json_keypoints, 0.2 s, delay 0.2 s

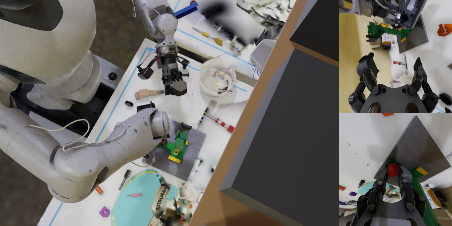R 362 -60 45, 2 3 -100, 78 62 3, 25. L 352 100 149, 53 -74 -42, -50 13 -86, 100. Camera 508 -254 1199, -13 26 -96, 90 44 0
{"right": {"points": [359.8, -62.8, 165.1, 344.1, -73.5, 44.5, 379.2, -45.5, 45.8]}, "left": {"points": [289.3, 188.3, 199.5, 322.6, 107.7, 97.5, 382.2, 91.5, 200.9]}}

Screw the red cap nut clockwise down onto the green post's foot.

{"right": {"points": [359.9, -63.0, 163.9, 342.2, -66.7, 43.5, 381.2, -51.4, 44.6]}, "left": {"points": [289.3, 188.4, 199.3, 322.8, 107.7, 97.5, 382.2, 91.6, 200.3]}}
